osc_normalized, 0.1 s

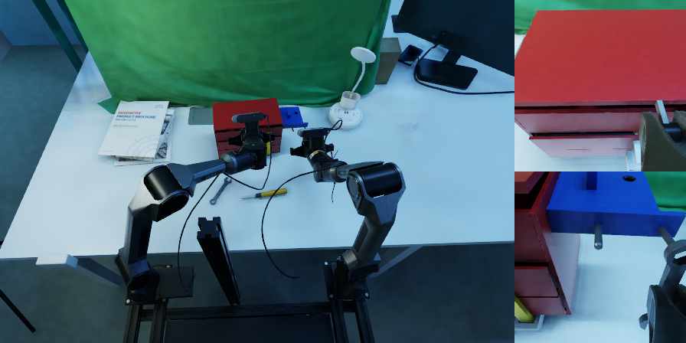R 443 -213 104, 88 10 -46, 11 -99 1, 10. L 432 -12 169, 83 9 -54, 11 -99 0, 16. Camera -199 -25 914, 54 -1 -84, -2 -100 0

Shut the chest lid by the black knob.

[0.000, 0.000, 0.000, 0.000, 0.000, 0.000, 1.00, 0.000, 0.000, -0.018, 0.006, 0.015, -0.001, 0.99]
